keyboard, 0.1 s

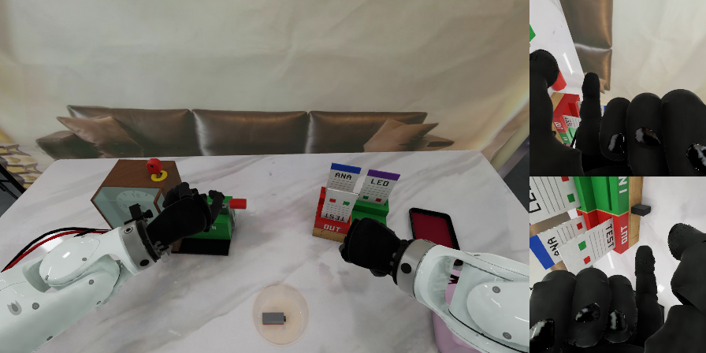R 199 478 253, 18 98 11, 53 0 -85, 21, tips -3 -143 182, 5 -169 176, -8 -135 90, 7 -131 85, 13 -128 73. L -139 420 359, -1 58 82, 80 -48 35, 32, tips -28 137 182, -25 176 174, -19 137 89, -7 134 78, 6 123 69. Camera 617, -1 70 71, 100 1 0

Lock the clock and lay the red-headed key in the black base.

R> z3 L> a13 r13 w3 k1 e5 j5 z9 thumb -1 -1 0 index -1 1 0
